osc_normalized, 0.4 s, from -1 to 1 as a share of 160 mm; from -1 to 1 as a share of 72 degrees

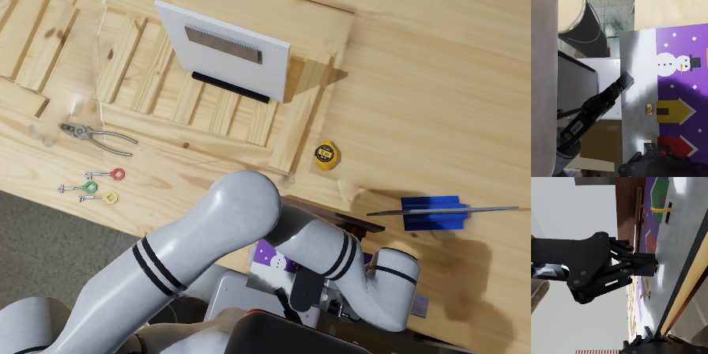R 112 -3 27, 69 72 1, 1 1 -100, 5. L 148 -101 42, -13 0 -99, 99 2 -13, 3. Camera 173 51 794, 21 7 -97, 32 -95 0

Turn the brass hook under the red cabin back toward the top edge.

[0.000, -0.002, -0.001, 0.000, 0.000, 0.000, 1.00, -0.002, 0.001, 0.000, -0.042, 0.004, -0.307, 1.00]
